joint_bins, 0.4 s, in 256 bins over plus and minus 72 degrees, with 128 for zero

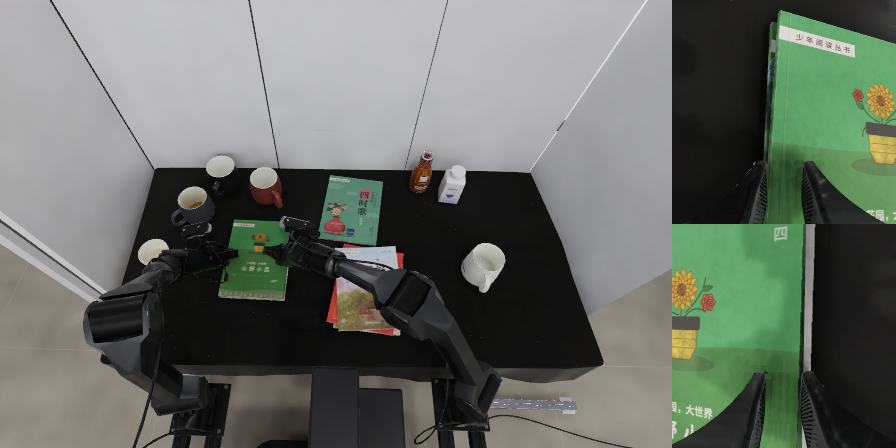R joints 54 130 -102 -14 38 69, 355 120 33, 40 31 -86, -5 -93 -35, 19. L joints 10 97 -42 -72 24 69, 364 278 32, 53 -31 -79, -3 -94 35, 20. Camera -117 3 970, 52 -2 -85, -2 -100 1

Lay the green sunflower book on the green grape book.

128 128 128 128 128 128 46 128 128 128 128 128 128 48
